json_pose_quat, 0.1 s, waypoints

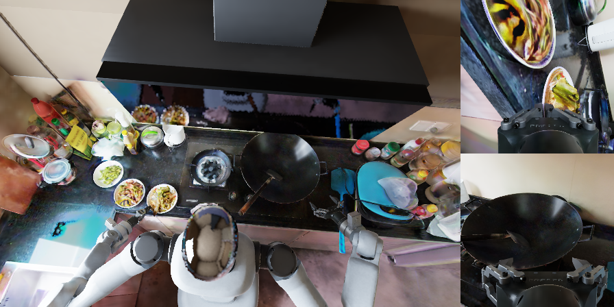R 297 -453 286, 75 33 -58, 39 -92 -1, 102. L 258 413 21, 76 -35 -55, 41 -40 82, 4. Camera -93 -42 1394, 47 2 -88, 8 -100 2
{"right": {"position": [0.297, -0.453, 0.286], "rotation": [0.097, -0.871, -0.177, -0.449], "gripper": 0.102}, "left": {"position": [0.258, 0.413, 0.021], "rotation": [0.375, 0.783, 0.401, 0.293], "gripper": 0.004}}

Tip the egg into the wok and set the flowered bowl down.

{"left": {"position": [0.265, 0.403, 0.051], "rotation": [0.377, 0.783, 0.397, 0.296], "gripper": 0.000}}
